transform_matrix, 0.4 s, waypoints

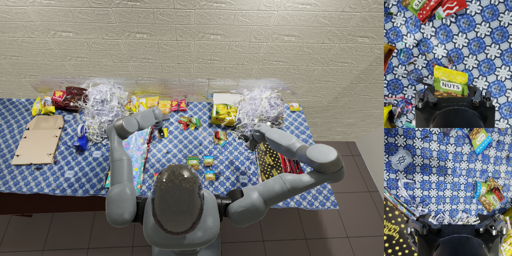R 420 -404 159, 21 6 -98, 70 69 19, 102. L 602 160 11, 7 -4 -100, -95 -29 -6, 73. Camera -90 -27 1339, 48 -3 -88, -4 -100 1
right matrix: -0.683 0.701 0.206 0.420 0.724 0.687 0.063 -0.404 -0.098 0.192 -0.976 0.159; gripper: 0.102
left matrix: 0.287 -0.955 0.075 0.602 -0.956 -0.291 -0.038 0.160 0.057 -0.061 -0.997 0.011; gripper: 0.073

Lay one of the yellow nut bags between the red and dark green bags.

right matrix: -0.682 0.702 0.206 0.420 0.725 0.685 0.063 -0.404 -0.097 0.193 -0.976 0.159
left matrix: 0.284 -0.956 0.076 0.601 -0.957 -0.287 -0.031 0.163 0.051 -0.064 -0.997 0.079; gripper: 0.071
